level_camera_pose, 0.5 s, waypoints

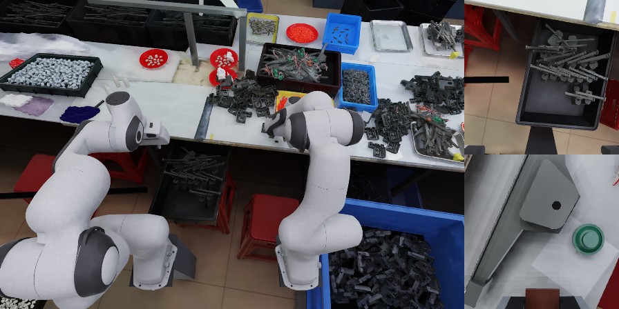R 274 1121 755, -1 100 -1, 27 0 -96, 21. L -342 836 519, 0 100 2, 100 0 3, 78. Camera 1155, 0 87 50, 100 1 0
R568780439499600499527500404021 L415709380500600502600500503078

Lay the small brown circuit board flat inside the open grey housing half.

R552776454500600500585500448020
